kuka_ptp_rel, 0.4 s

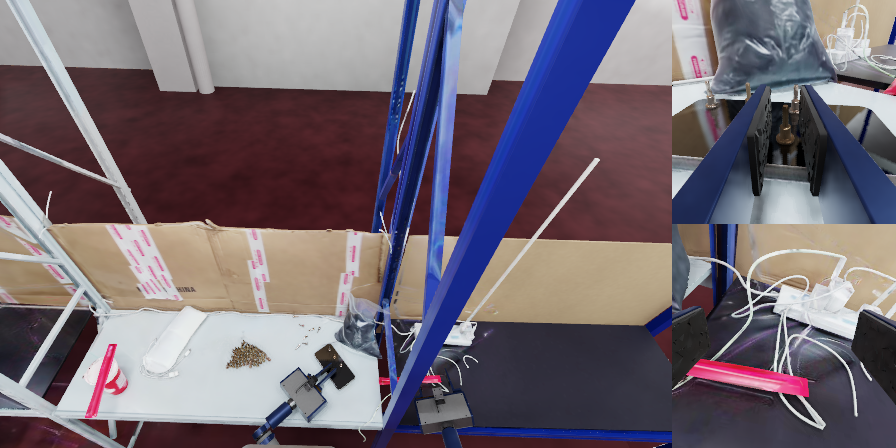R joints -138 69 119 -144 33 34 -15, 388 -400 127, 93 -1 -37, 10 -96 27, 86. L joints -76 -106 128 -71 34 -16 -12, 444 -63 32, 68 -73 -6, -73 -69 1, 16. Camera -43 -56 1281, 70 -1 -71, 1 -100 2

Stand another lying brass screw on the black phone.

L: PTP_REL {A1 2.08, A2 6.08, A3 6.31, A4 -13.09, A5 1.01, A6 13.09, A7 -5.54}
L: GRIP(15.0)
